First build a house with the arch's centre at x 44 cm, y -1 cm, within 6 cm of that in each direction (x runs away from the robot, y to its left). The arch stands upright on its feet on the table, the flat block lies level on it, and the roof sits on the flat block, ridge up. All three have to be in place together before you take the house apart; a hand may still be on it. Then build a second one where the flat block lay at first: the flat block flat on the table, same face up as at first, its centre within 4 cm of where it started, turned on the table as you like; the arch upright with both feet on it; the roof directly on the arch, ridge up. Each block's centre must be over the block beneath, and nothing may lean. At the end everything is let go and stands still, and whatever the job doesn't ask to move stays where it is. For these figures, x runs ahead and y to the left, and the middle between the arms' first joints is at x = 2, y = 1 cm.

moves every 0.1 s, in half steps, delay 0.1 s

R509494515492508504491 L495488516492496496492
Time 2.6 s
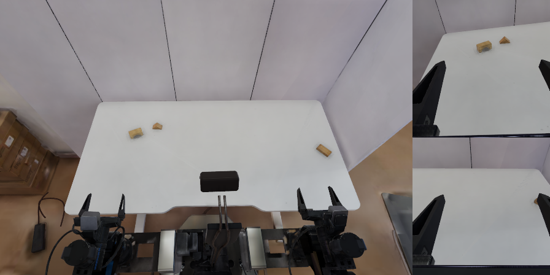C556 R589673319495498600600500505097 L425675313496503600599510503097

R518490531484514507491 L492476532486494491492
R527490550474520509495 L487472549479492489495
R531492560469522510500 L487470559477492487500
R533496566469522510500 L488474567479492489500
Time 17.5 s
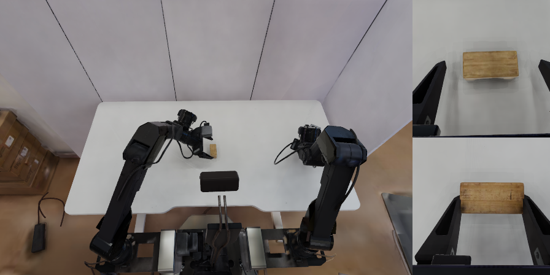C556 R613720388535570562588499452060 L509719382576565501503498400096

R432498492498460500490 L432478536502488500500
R434498494500460500490 L432486536502488500500
R436498495500460500490 L432490534500488500500
R438500493498460500490 L430492534500488500500
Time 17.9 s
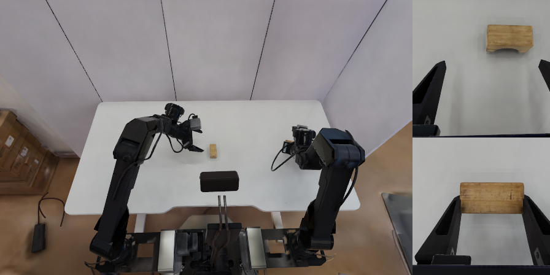C556 R599719388515570570598499479060 L498714389576565507509500400096

R440498493498458500490 L430494536500486500500
R442498493500458500490 L430496536500486500500
R444498493500460502490 L432496536502486500500
R444500493498460502490 L432498536500486500500
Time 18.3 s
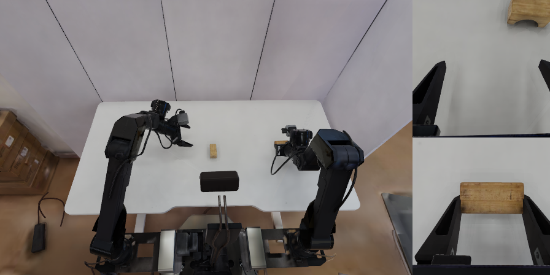C556 R586718388492570571599499512060 L484713395575565514518500402096

R446498495498460500490 L430502536500486500500
R446496499500460500490 L430504536500486500500
R444496499502460500490 L430506534500488500500
R446496497500460500490 L430506534500488500500
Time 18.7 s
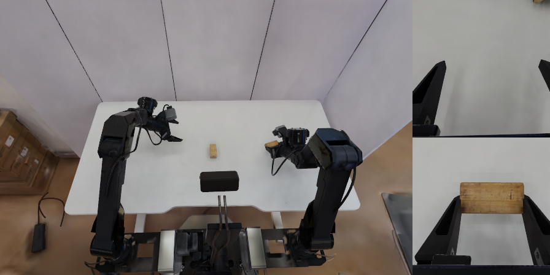C556 R575718386473571565592499539060 L471713402573565520526500404096

R444498497500460500490 L430508536500488500500
R446498499500460502490 L430508534500488500500
R444498497498460502490 L430508534500488500500
R446500497498460500490 L430506534500488500500
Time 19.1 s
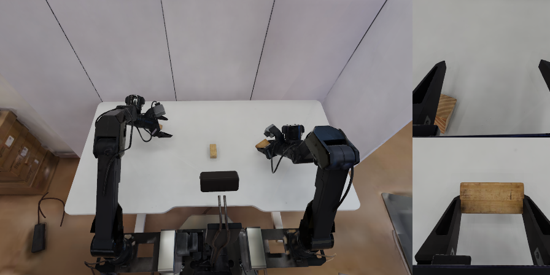C556 R565717386458570557579499561060 L460714407572565525532500405096

R444498499500460500490 L438506531500492500500
R442500499500460500490 L448506527500494500500
R440500497498460500490 L471506516
R440498497498460502490 L488504507
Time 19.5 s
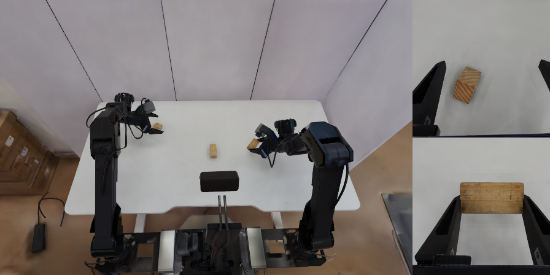C556 R553716385442571541557498582060 L448715413570565529538500407096

R438498499500458502490
R436500499500460500490
R432500496498460500490
R432500496498460500490
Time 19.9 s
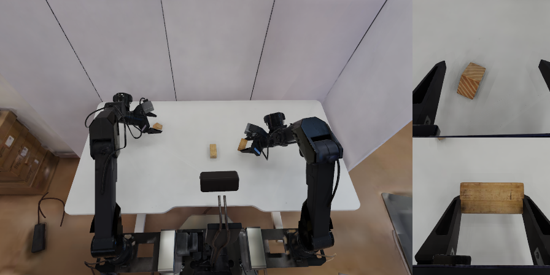C556 R541715384433571523531498595060 L447715414570565529538500408096

R456500500500476502490
R462502500500482502490
R462502498498480500490
R460502500498480500490
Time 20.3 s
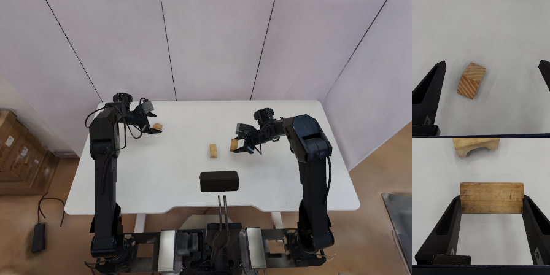C556 R532715384430571511514499599060 L447715414570565529538500408096

R466502498498484500490
R482502499500490502490
R484502499500492502490
R486504497500494500490
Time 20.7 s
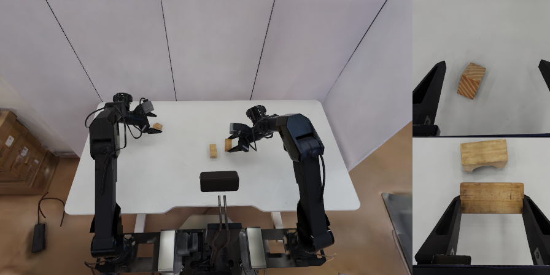C556 R527714384430571504505499600060 L447715414570565529538500408096

R482504497500492500490
R482504497498492500490
R484504499498494500490
R484504497500494500490
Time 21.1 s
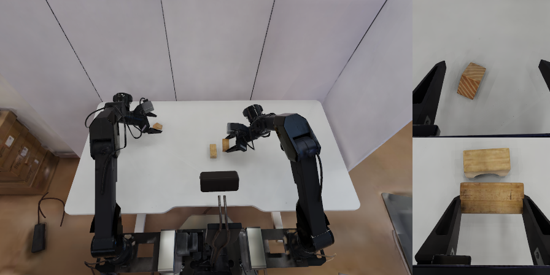C556 R524714383430571501500499600060 L447715414570565529538500408096

R490502497
R496504498
hold
R500504500
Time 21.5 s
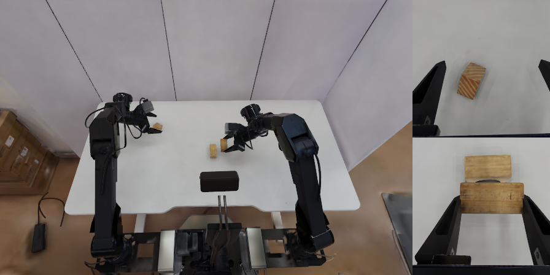C556 R522714383430571500498498600060 L447715414570565529538500408096

hold
R502504498
R502504498
hold
hold
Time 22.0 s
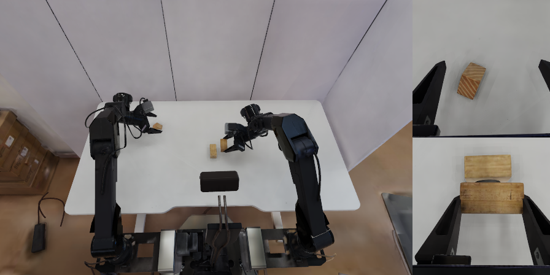C556 R522714383430571500498498600060 L447715414570565529538500408096

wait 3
R480498497 L498514500
R460496496498498502490 L496528498
R442506493 L496544496
R436516493500496500490 L496552496
R456526494 L496544498
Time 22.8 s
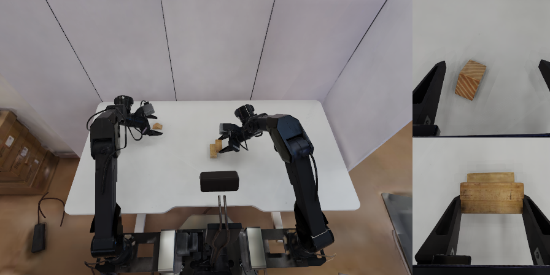C556 R516714382429570498497500600060 L447719413570565529538501407096

R478530497 L498534498
R496526502 L498520500
R502520500 L498514500
R502512500500500498530 L498510500500500500460
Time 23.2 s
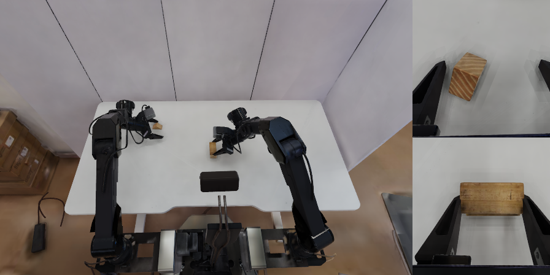C556 R510719382429570497495499600060 L446725413570565529538500407096

R502506500500500498530 L498506500500500498460
R500502500500500500525 L498502500500500498460
R502502500500502500506 L498502500500498500460
R502484500 L498502500500498500460
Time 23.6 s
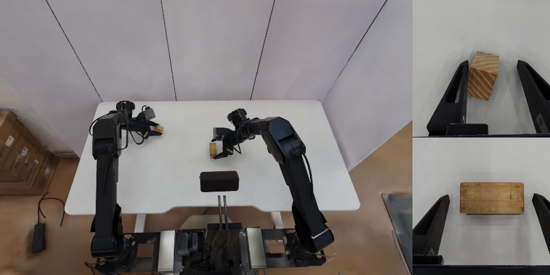C556 R510720382429570497495499600088 L447726413571564529538500407051

R502464500 L498500498500500500466
R507442510500516498500 L498500500500500502478
R513428525502530498500 L498500502500498500478
R524434533502538498500 L498500500500500500478
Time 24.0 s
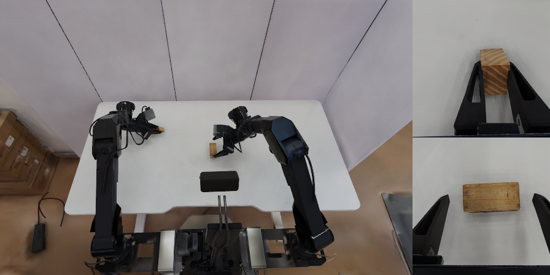C556 R511716382430571499500501600088 L447727413571564529538500407024

R536452538500540496500
R542468540498540496500
R542476542498540496500
R542482542498542496500
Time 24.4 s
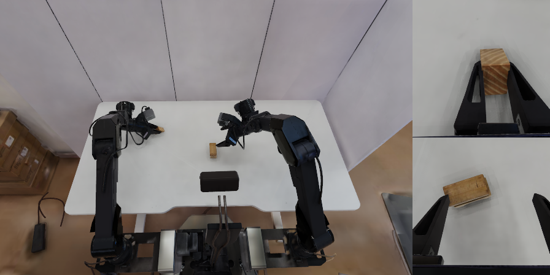C556 R516706389434573517526501596088 L446727413571564529538499407024

R542482544498542496500
R527488525500524498500
R523490523500518500500
R525490527500522500500
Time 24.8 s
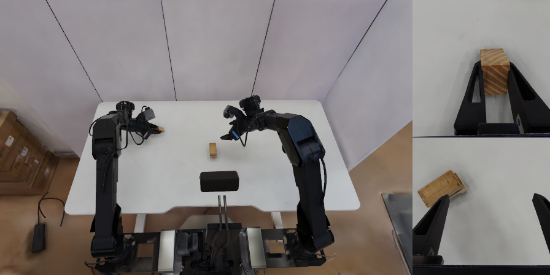C556 R524704396442575532550503586088 L446727413571564529538500407024

R526492529500522498500
R521490525500518500500
R517490521500514500500
R515494517500510500500
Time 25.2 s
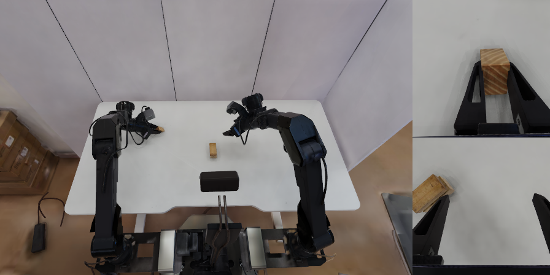C556 R528703400447576538561503579088 L446727413571564529538500407024

R513494517500508500500
R513496515500508500500
R513498515500508500500
R513498515500508500500
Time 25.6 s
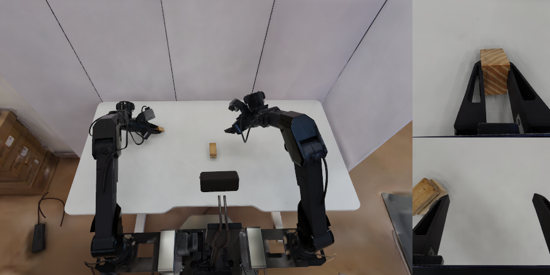C556 R530702403449576540565503576088 L446727413571564529538500407024

R509498511500506500500
R506498506
R502498504
R502498504
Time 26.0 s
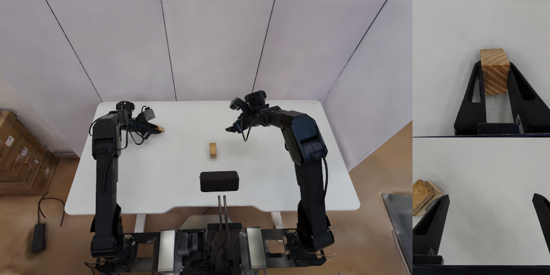C556 R531702404450576541567503575088 L446727413571564529538500407024

hold
hold
hold
hold
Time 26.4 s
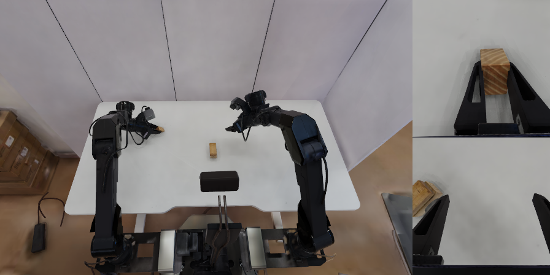C556 R531702404450576542567503574088 L446727413571564529538500407024

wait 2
L500484500500496500490
L502466500
L515452489500486500490
L527446479502476500490
L546452460502470500490
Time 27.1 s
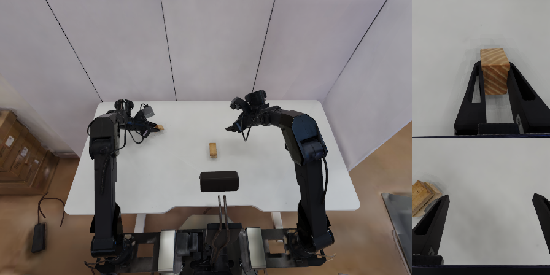C556 R531702405450576542567503574088 L446723413569564532543499410024

L555462453500468500490
L555476447500468500490
L553482449500466500490
L553486449500466500490
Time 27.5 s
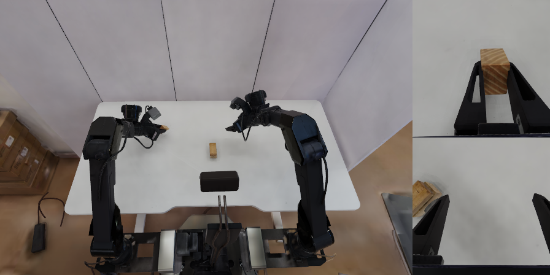C556 R531702405450576542567503574088 L455715406557564551567500426024

L555486451500468500490
L553490451500468500490
L551490453500466500490
L551492453500466500490
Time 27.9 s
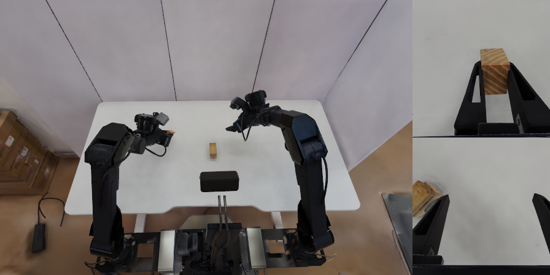C556 R531702405450576542567503574088 L463713398541565564584500446024

L555492453500468500490
L555492453500468500490
L557492453502468500490
L559492451502468500490
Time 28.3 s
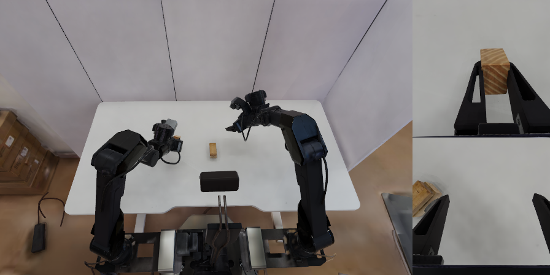C556 R531702405450576542567503574088 L471712391522565573596500471024

L557494451500470500490
L542496466500484500490
L537494474502490498490
L527494477500484498490
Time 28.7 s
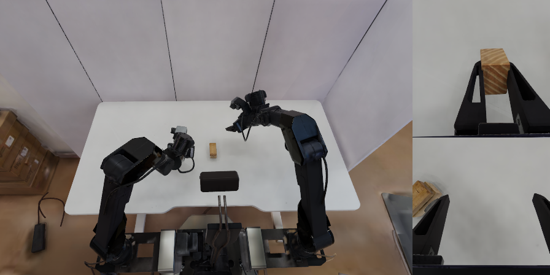C556 R531702405450576542567503574088 L479711383508564576599501489024

L533496474500486500490
L529494480500490500490
L521498485
L515500489500496500490
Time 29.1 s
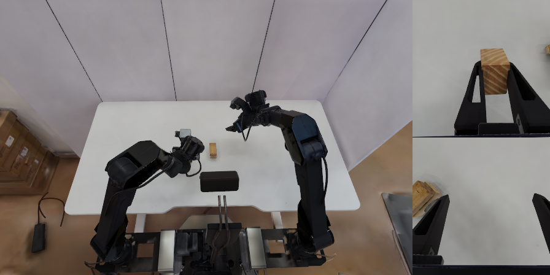C556 R531702405450576542567503574088 L483710380501564577600500498024

L513500489500494500490
L515500487500496500490
L517500489500496500490
L515502489500494500490
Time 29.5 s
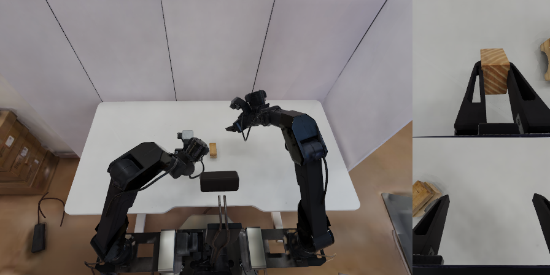C556 R531702405450576542567503574088 L485710378498564577600500502024

L515502491
L508502492
L504502496
hold
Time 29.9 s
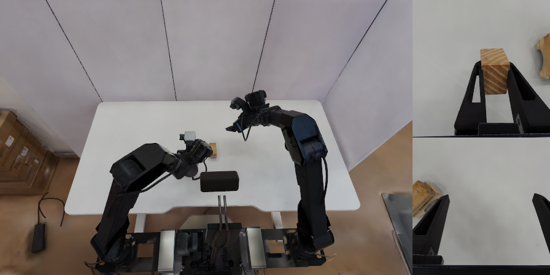C556 R531702405450576542567503574088 L487710376496564577600500504024

hold
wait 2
L520498503
L538494510
L559492517
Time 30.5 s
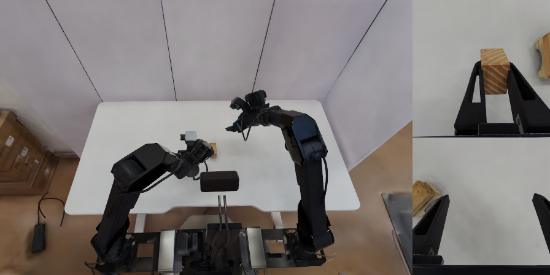C556 R531702405450576542567503574088 L489710377496564576600501505024

L569492522
L575498522
L571500520
L547502513
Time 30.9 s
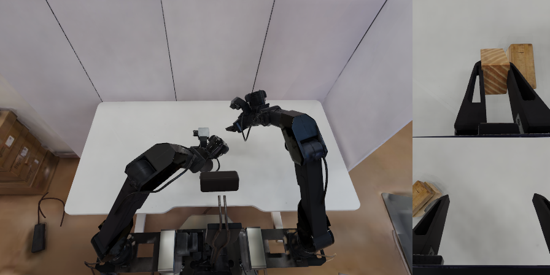C556 R531702405450576542567503574088 L501708380496564576600501505024

L536510510
L530518510
L530520510
L522518505
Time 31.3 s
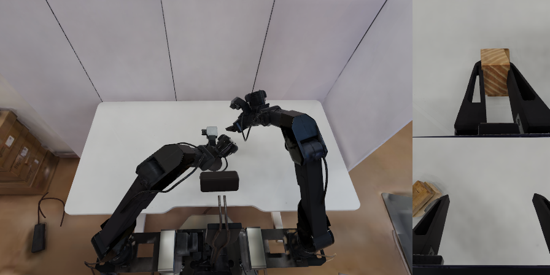C556 R531702405450576542567503574088 L508710383496564577600500504024

L514516503
L506516502
L502516500
L502516500
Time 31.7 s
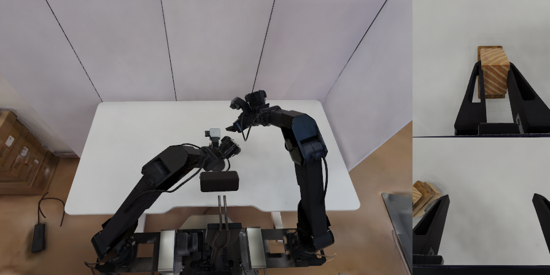C556 R531702405450576542567503574088 L510714383496564576600501504024

L500512500
L500514500
L500514500
L500510500
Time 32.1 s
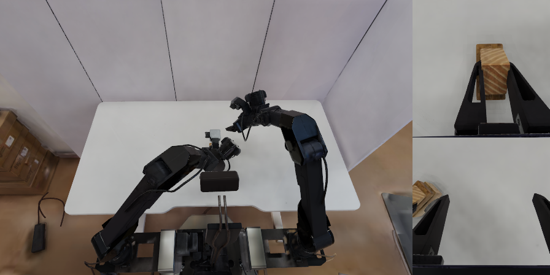C556 R531702405450576542567503574088 L511715383496564577600500504024

L498506498
L498506498
L498504498
L498504498
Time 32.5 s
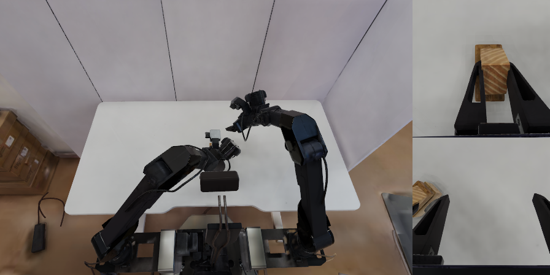C556 R531702405450576542567503574088 L511716384497564577600500505024

L498504498
L498504498
L498504498
L498504498
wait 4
L500502500
L500500500
L500498500500500500514
L500496500500500500514
L500496500500500500512
L504492502
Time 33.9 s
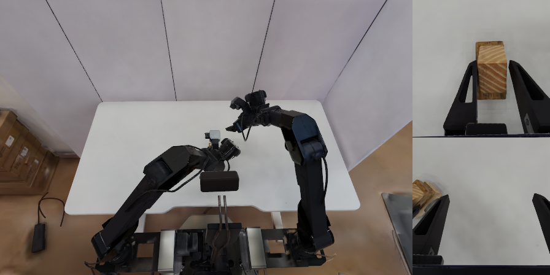C556 R531702405450576542567503574088 L510717383495564576600502505035

L506490504
L508488504
L508488506
L506490504
L504492502
L502496502
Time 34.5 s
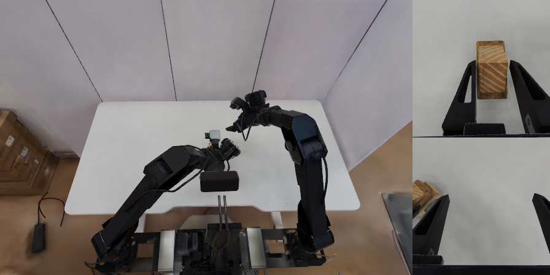C556 R531702405450576542567503574088 L510717383495565576600502505036

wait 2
L500492500
L498488500
L498488500
L498492502
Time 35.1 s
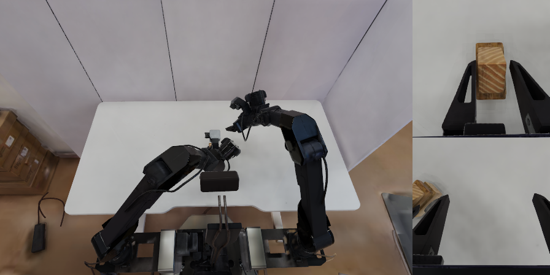C556 R531702405450576542567503574088 L510716383496564577600501505036

L498498502500500500464
L498500500500500500464
L498500500500500500478
L498500500500500500478
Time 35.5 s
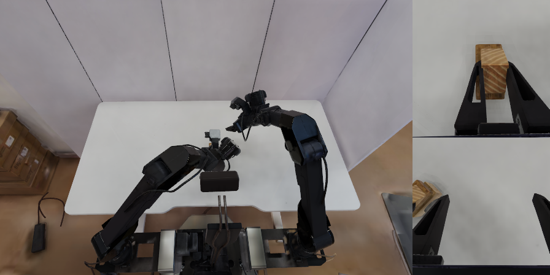C556 R531702405450576542567503574088 L510715383496564577600500505023

L498500500500500500478
hold
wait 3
L500480500
L500462500
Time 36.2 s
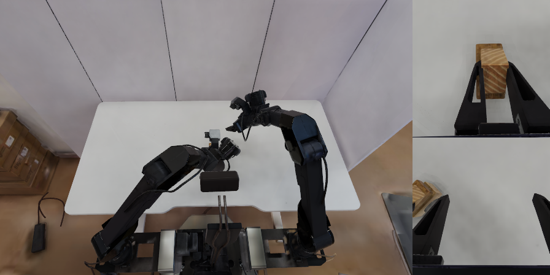C556 R531702405450576542567503574088 L510715383496564577600501505023

L482452491500496498490
L463452480502492498490
L442476469502488500490
L432498466500486502490
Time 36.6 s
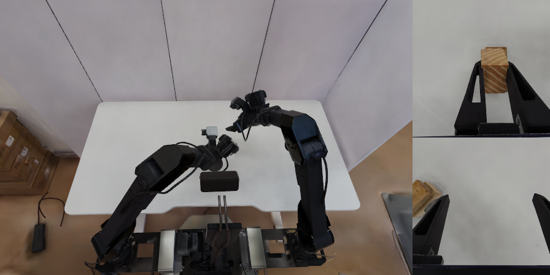C556 R531702405450576542567503574088 L506707380495564577600500507023

L432518466498484502490
L432526466500482502490
L438536469500484502490
L443544471500484502490
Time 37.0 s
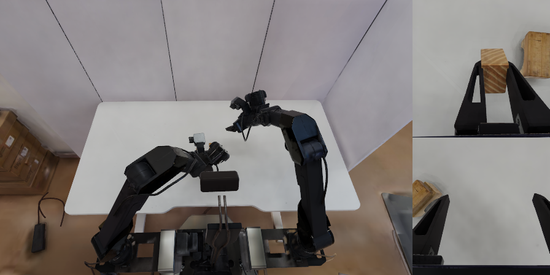C556 R531702405450576542567503574088 L494711374486564575598500518023

L455556478500486502490
L465564482500488502490
L478562491498492502490
L486552495498494504490
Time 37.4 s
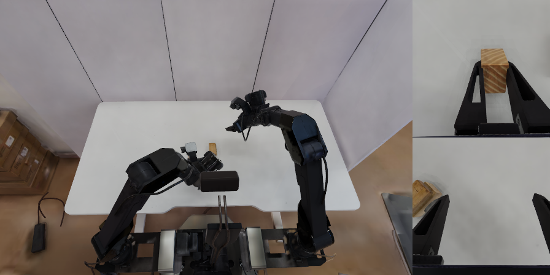C556 R531702405450576542567503574088 L486720370480564574596499526023

L494534500
L496524500
L498512502500500502531
L498506500500500502531
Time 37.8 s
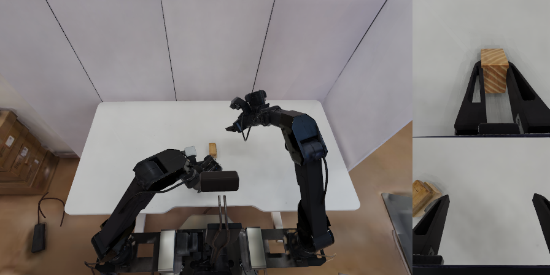C556 R531702405450576542567503574088 L485726369479564573596500528026

R489502487500510498470 L498504502500500500525
R477506477500518498470 L498502502500500500506
R460508460498524496482 L496486500
R456508456498528496500 L498468500
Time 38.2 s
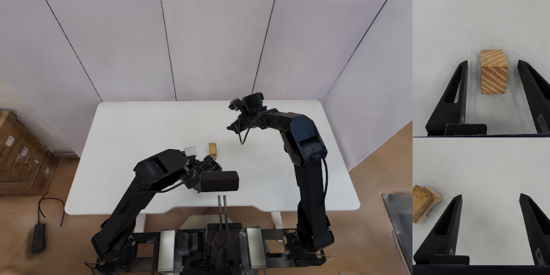C556 R530703403456577547575503566060 L485726369479564573596500528053

R456508458498530496500 L498442502
R460508460498532496500 L500426504
R462510462498532496500 L488422499
R462510462498530498500 L478426497
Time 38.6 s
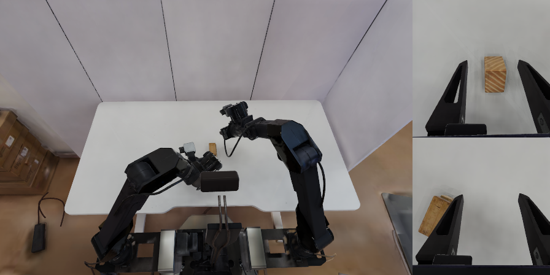C556 R524705397469579554588502548059 L484718369478565573596501528053

R462510462496530498500 L462434492
R462512460496532496500 L453442487
R458512460496532496500 L443454485
R454510460496530496500 L439460483
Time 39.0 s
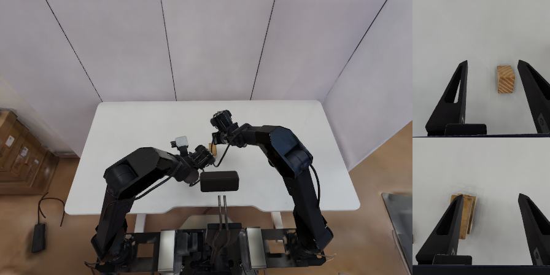C556 R518707390487580558598501520059 L477705367478564574596500528053

R458508464496524498500 L433468480
R460506468498518498500 L431470480
R475504481500508498500 L429476480
R486502491 L433480482
